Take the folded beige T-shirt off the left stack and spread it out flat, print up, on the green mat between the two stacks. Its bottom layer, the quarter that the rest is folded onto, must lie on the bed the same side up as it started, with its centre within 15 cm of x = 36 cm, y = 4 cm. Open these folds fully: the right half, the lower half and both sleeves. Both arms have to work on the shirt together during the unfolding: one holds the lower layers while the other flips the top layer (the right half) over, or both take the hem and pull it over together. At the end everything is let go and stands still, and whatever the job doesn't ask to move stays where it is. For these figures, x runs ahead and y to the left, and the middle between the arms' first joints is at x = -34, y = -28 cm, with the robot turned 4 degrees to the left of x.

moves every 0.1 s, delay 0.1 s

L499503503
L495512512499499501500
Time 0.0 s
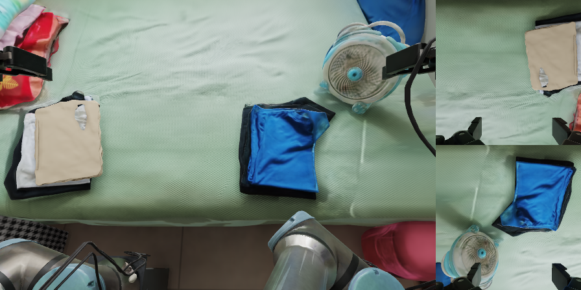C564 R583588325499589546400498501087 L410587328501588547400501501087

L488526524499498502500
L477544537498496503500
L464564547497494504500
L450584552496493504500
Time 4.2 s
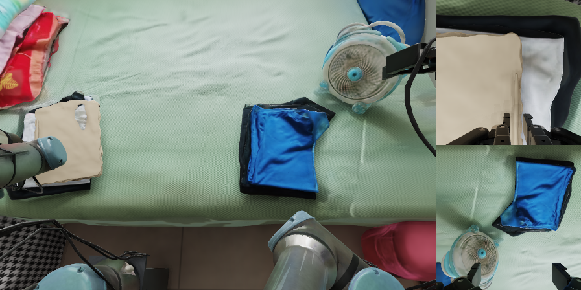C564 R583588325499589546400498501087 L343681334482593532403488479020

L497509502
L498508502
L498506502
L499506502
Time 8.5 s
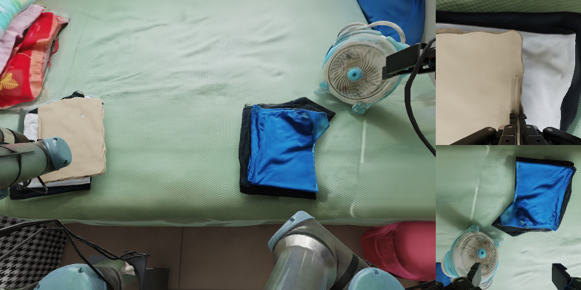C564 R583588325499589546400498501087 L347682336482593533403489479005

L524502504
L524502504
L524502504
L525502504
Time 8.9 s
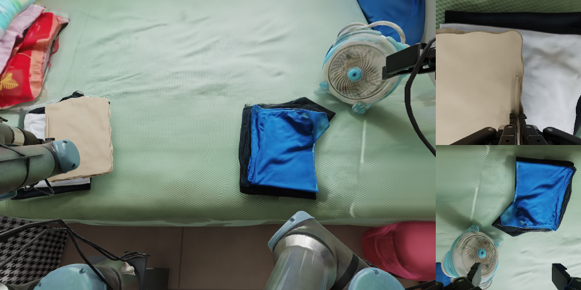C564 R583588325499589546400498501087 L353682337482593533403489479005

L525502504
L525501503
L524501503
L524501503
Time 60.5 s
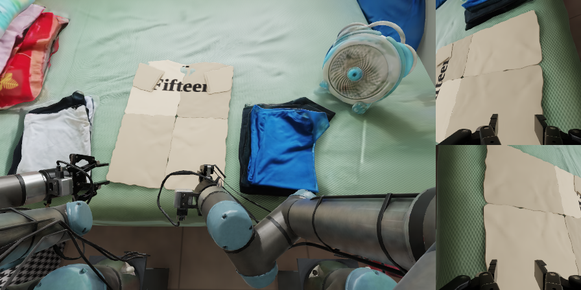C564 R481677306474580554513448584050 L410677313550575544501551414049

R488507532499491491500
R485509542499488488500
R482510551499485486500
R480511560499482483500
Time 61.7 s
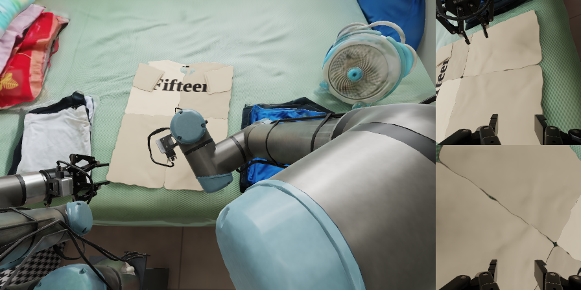C564 R469684350486591540453459578050 L410677313550575544501551414049

R499509593492465479500
R503508592491464480500
R508507589490463482500
R512506586489463484500
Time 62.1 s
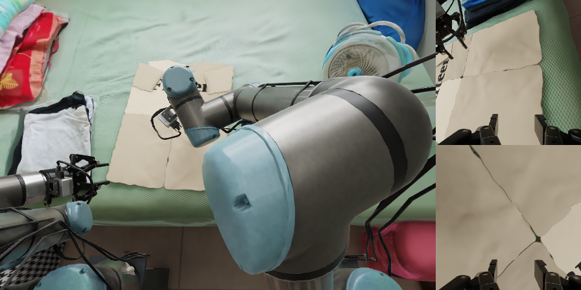C564 R468686372493595531427474563050 L410677313550575544501551414049

R515505581488463485500
R519504576488464487500
R521503571488465488500
R523502565488466490500
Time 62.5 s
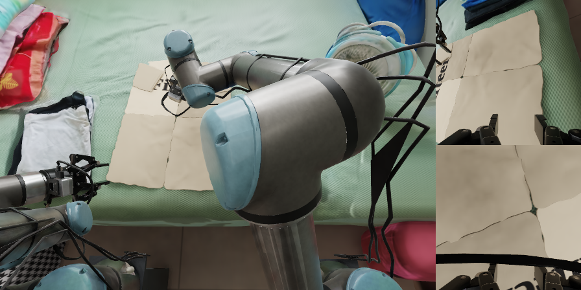C564 R471687392498598521408490539050 L410677313550575544501551414049

R525501559488467491500
R526500553489469493500
R526500546489471494500
R525500540490474496500
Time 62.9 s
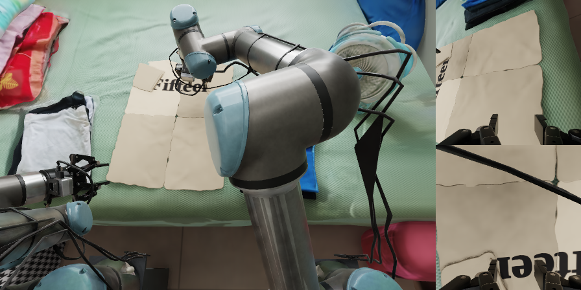C564 R477686407501599511401500513050 L410677313550575544501551414049

R524500534490477497500
R522500528491480498500
R519501523493483498500
R515501517494486499500
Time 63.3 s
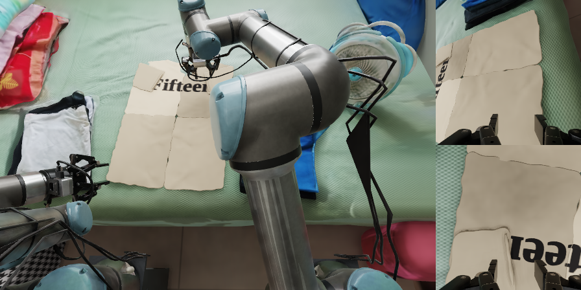C564 R482686416503600503400503493050 L410677313550575544501551414049

R511502512496490499500
R507502507497494500500
R505502504498496500500
R503503502
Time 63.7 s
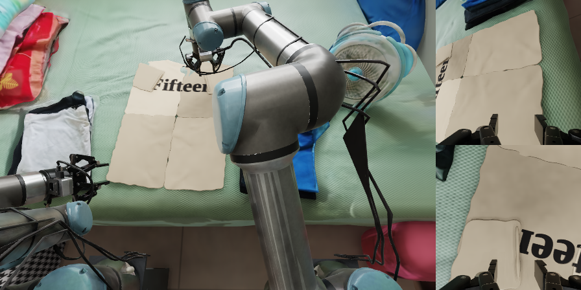C564 R485685419504600500401504483050 L410677313550575544501551414049

R502503501
R501503501
R501503500
R501503500
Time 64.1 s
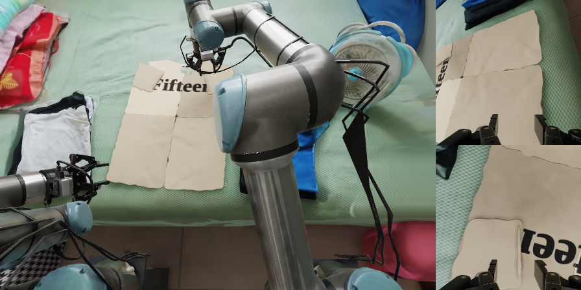C564 R486685420504600500402504482050 L410677313550575544501551414049

R500502500
hold
hold
hold
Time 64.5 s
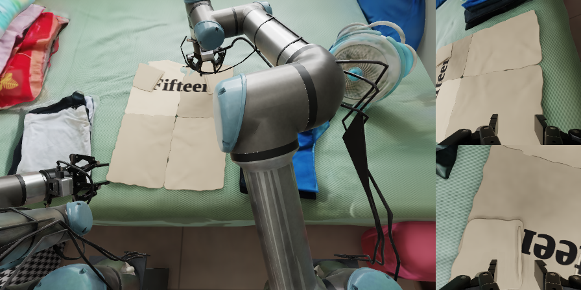C564 R486686420504600499402503482050 L410677313550575544501551414049

hold
hold
R499505499501500500468
R498511497501500500468
R497516496501500500468
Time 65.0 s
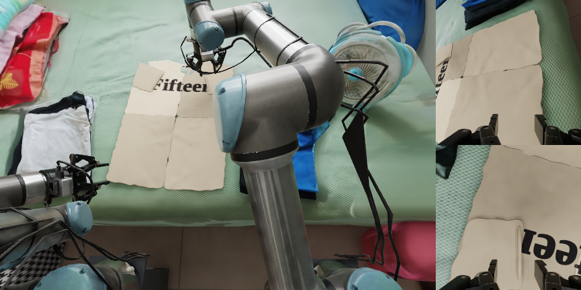C564 R486686420504600499402503482050 L410677313550575544501551414049

R495520494
R495522494501500499479
R494523493501499499494
R495523494
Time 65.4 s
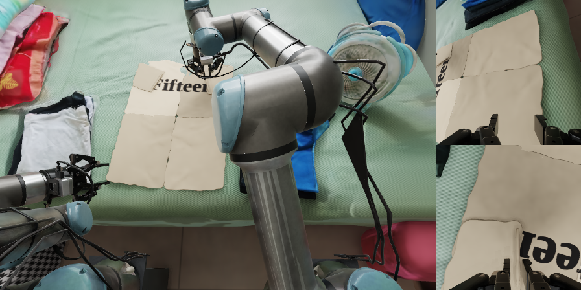C564 R485690419504600500402504482018 L410677313550575544501551414049

R497523496
R498520497
R500518498
R500514499
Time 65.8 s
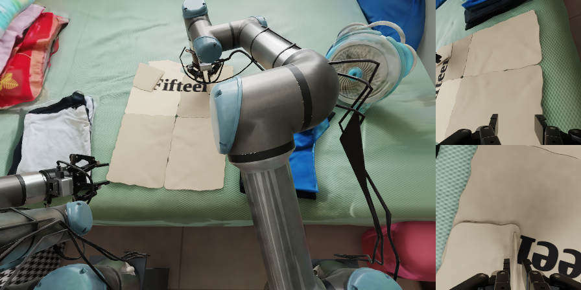C564 R484695418504600501402504481018 L410677313550575544501551414049

R500511499
R500508499
R500506499
R500504499
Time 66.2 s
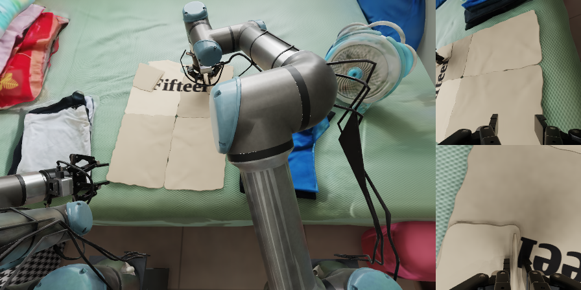C564 R484698418504600501402504481018 L410677313550575544501551414049

R500503499
R500502499500500500482
R500502499500500500482
R500501499500500500482
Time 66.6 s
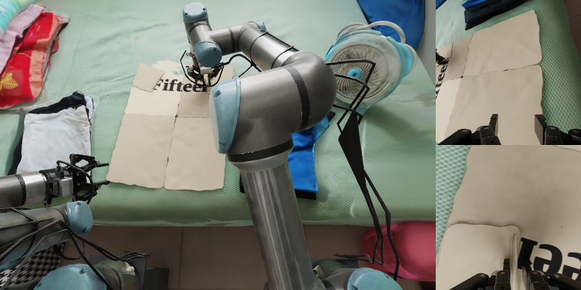C564 R484699418504600501402504481018 L410677313550575544501551414049

hold
R500501499499500500492
R500501499499500500493
R500501499499500500494
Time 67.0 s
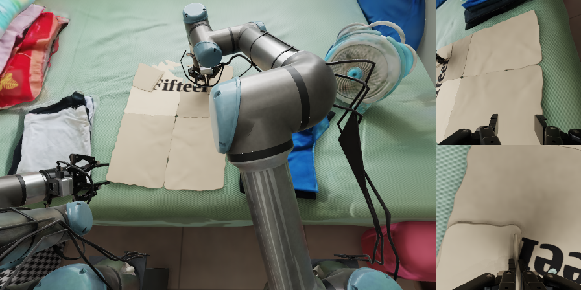C564 R484699418504600501402504481006 L410677313550575544501551414049

R500501499499500500494
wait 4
R500495499500500506495
R500489499501500513495
R501483499502500519495
